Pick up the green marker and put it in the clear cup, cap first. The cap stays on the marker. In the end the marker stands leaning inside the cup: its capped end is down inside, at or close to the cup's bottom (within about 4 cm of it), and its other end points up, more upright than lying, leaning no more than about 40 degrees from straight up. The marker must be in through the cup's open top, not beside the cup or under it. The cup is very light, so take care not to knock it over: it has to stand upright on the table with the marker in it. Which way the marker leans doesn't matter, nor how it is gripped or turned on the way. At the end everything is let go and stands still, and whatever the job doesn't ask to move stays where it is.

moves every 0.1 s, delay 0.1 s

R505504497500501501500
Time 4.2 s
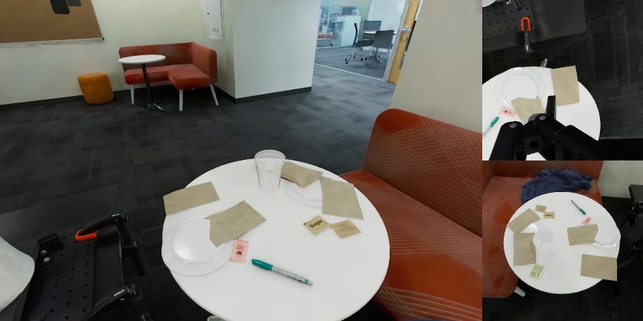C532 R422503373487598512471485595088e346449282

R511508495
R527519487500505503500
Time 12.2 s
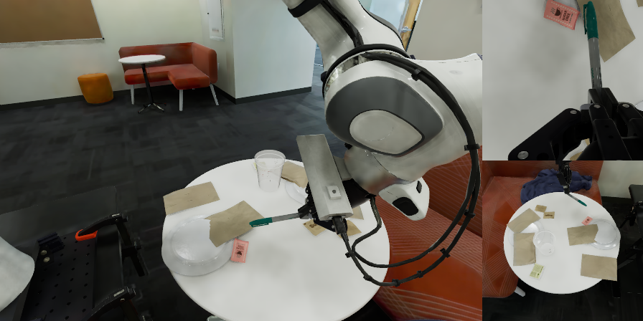C532 R526594345462585537488456589009e452469311

R483452556520471476491
R484455557519471475491
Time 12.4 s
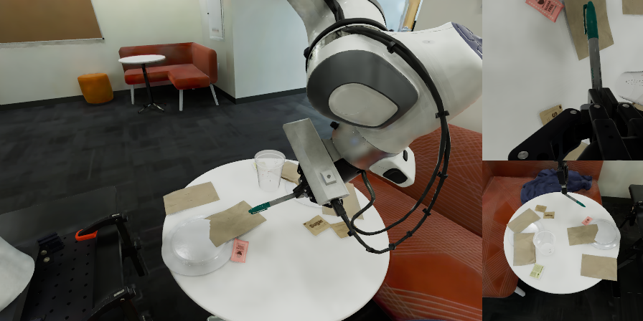C532 R524588353467585541470449580009e448464311

R484458558519471474491
R485460559518471474491
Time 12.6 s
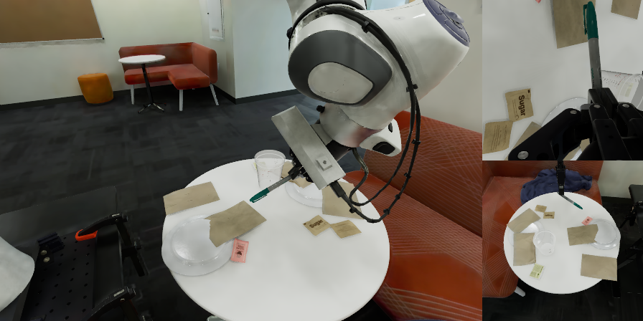C532 R524583360470585544456447572009e445460312

R485464560517471473491
R487466561516472472491
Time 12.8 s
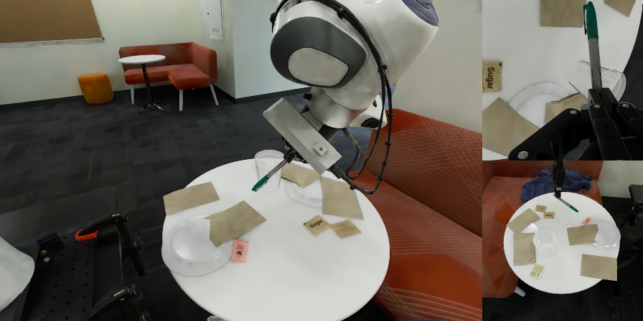C532 R522577373475584549435448556009e441456313

R487470563515472471491
R487473564514472471491
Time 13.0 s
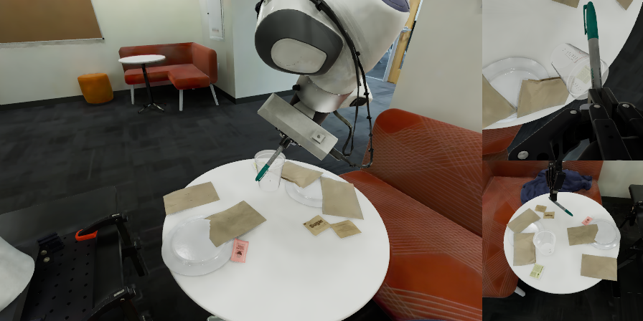C532 R521573382480583553421454542009e439454314

R488477565513472470491
R489481566513472470491
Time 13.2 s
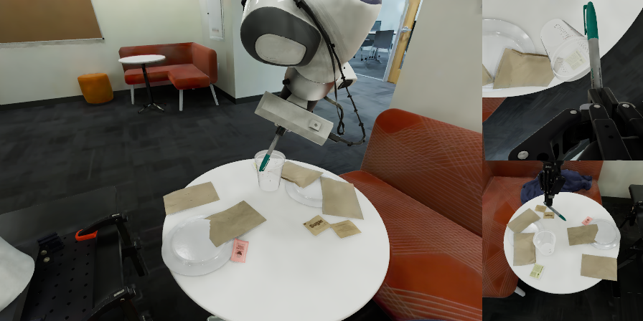C532 R519570393485581556410465527009e437453315

R490486561511475472491
R492491556509477474491
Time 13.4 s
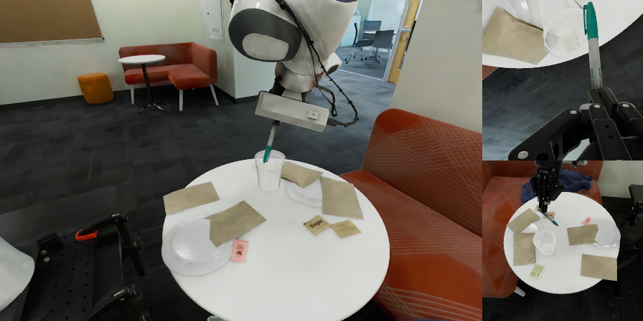C532 R518567402489580560403477512009e436452317

R495496542507483480491
R498499532505487486491
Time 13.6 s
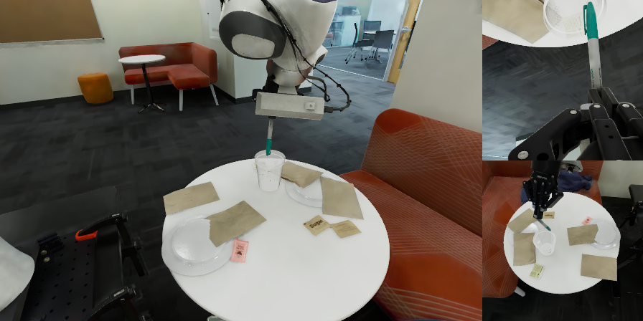C532 R516566408492579561401487503009e436452318

R501500519504493492491
R503499511503496495491
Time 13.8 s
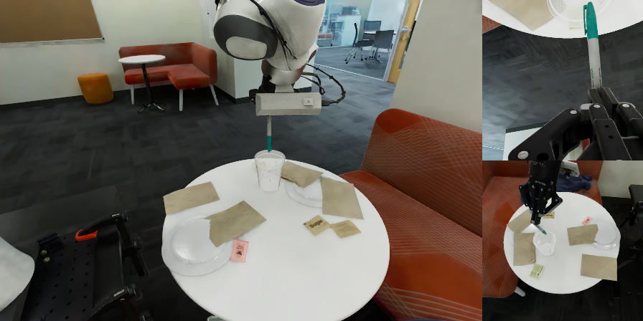C532 R515566414494578563400497494009e436453319

R504498508502498497491
R503496508
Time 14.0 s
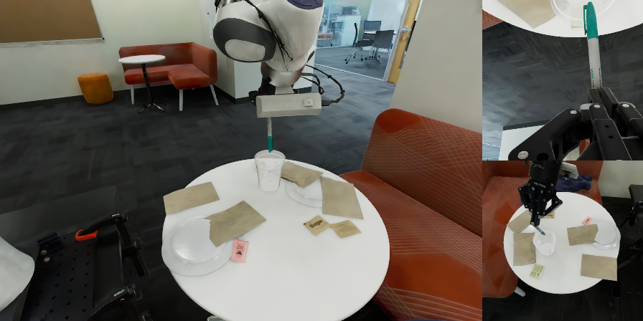C532 R515567414494578563400498493009e437453319

R503496508
R502495508
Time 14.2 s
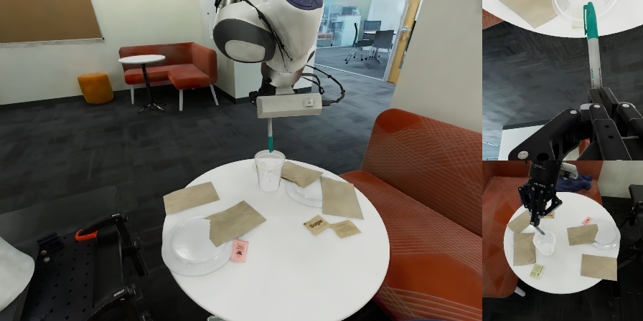C532 R515567414495578563400499492009e437453319

R502496507
R503496507
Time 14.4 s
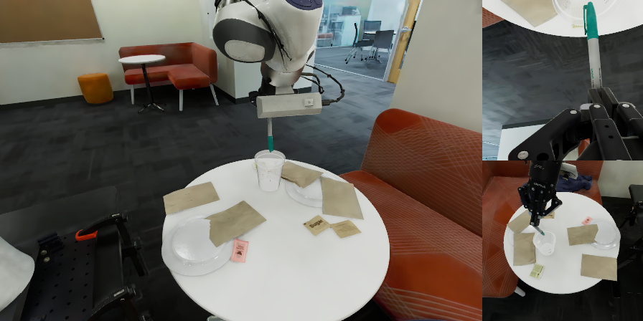C532 R515567415495577563400500492009e437453319

R503497505
R503498503
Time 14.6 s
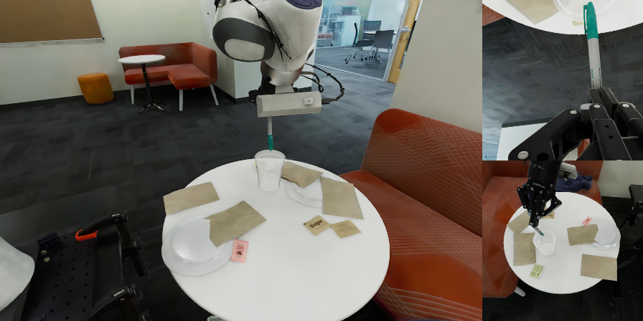C532 R515566416495577564400500492009e437453319

R502500501
R501502499
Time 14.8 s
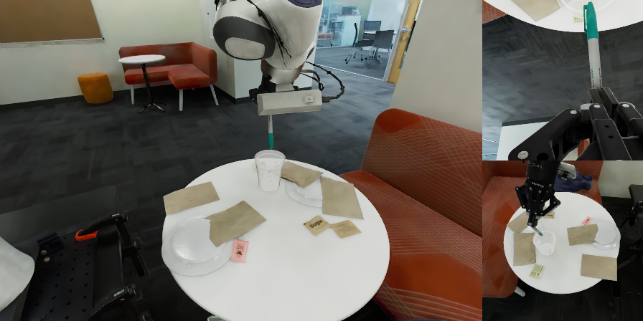C532 R516565417495577564400501492009e437453320

R501502499
R500502499
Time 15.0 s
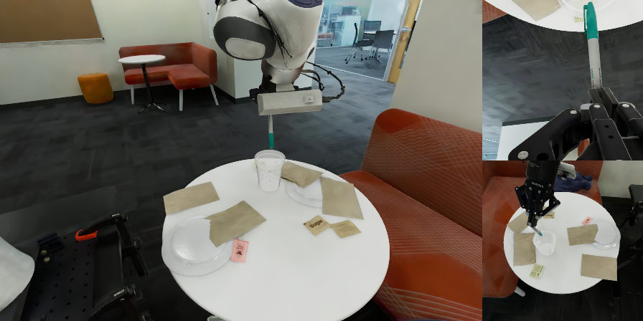C532 R516566417495577564400501492009e437454320

hold
hold
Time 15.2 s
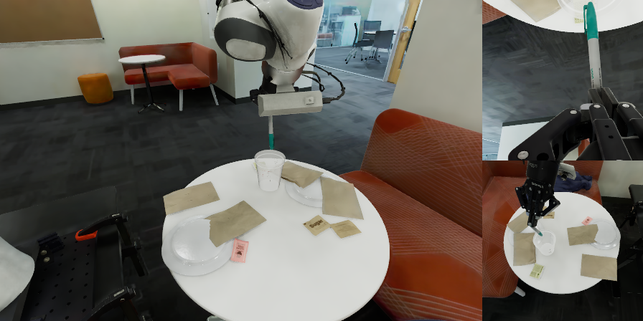C532 R516566416495577564400500492009e437454320

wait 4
R499507498
R499515498
R498530497
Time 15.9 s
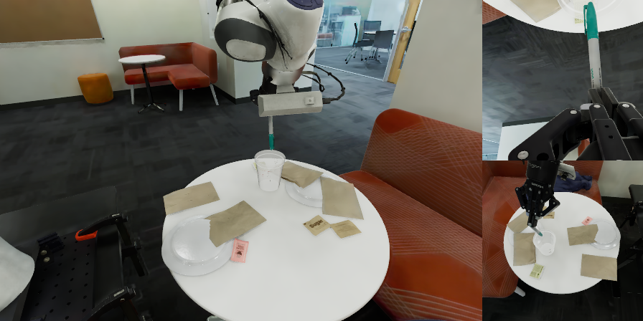C532 R516566416495577564400500492009e437454320

R498543497
R498552496
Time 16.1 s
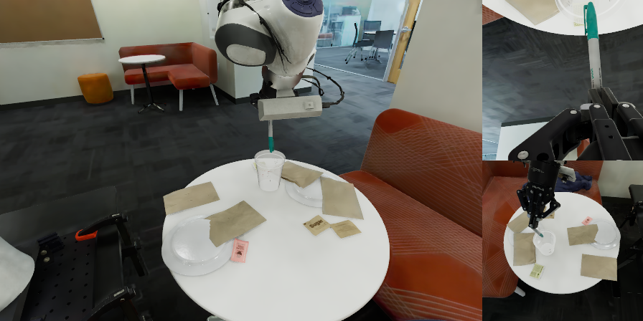C532 R516570416495577564400500491009e439455320

R497556496
R498553497
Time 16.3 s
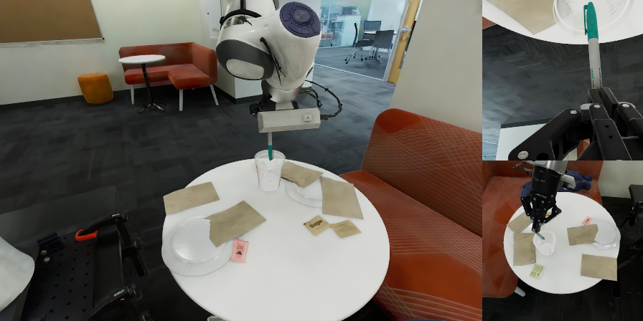C532 R515577415494577564400500491009e442458320

R499548499
R501539501
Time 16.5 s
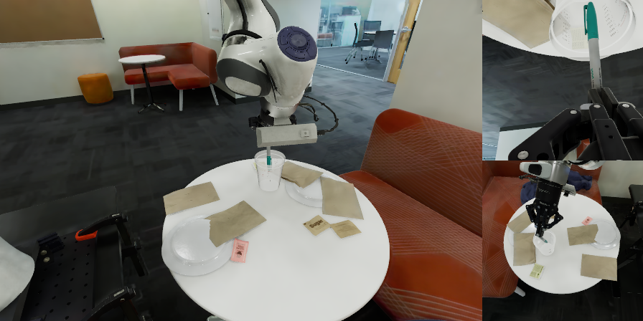C532 R514586414494577563400499491009e445462321

R502531502
R503520503
